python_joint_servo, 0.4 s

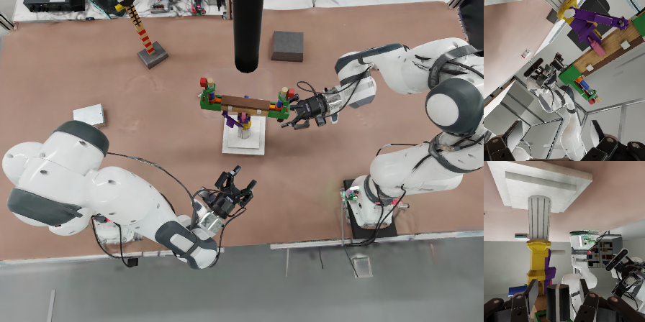R joints -8 1 28 -155 91 106 23, 273 -164 211, -23 95 -22, -97 -24 -2, 54. L joints -83 17 -30 -147 115 83 65, 51 -20 262, 74 -67 11, 42 58 70, 84. Camera -177 11 1164, 29 -1 -96, -6 -100 0
right.servo_j([-0.137, 0.025, 0.491, -2.710, 1.596, 1.843, 0.397])
right.gripper.move(0.054)
left.servo_j([-1.441, 0.297, -0.524, -2.558, 2.000, 1.449, 1.138])
left.gripper.move(0.084)

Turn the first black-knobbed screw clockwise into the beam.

right.servo_j([-0.139, 0.025, 0.491, -2.708, 1.596, 1.843, 0.397])
right.gripper.move(0.050)
